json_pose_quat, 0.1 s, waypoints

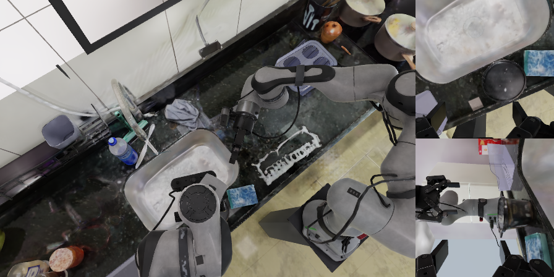R 368 -157 149, -57 82 -3, 1 -2 -100, 71. L 289 47 210, 0 2 -100, -42 -91 -2, 88. Camera 254 44 1027, 25 -19 -95, -61 -80 0
{"right": {"position": [0.368, -0.157, 0.149], "rotation": [0.666, -0.685, -0.212, 0.208], "gripper": 0.071}, "left": {"position": [0.289, 0.047, 0.210], "rotation": [0.009, -0.977, 0.214, 0.004], "gripper": 0.088}}

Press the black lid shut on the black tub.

{"right": {"rotation": [0.662, -0.688, -0.212, 0.206]}, "left": {"position": [0.284, 0.046, 0.222], "rotation": [-0.002, -0.976, 0.218, 0.001]}}
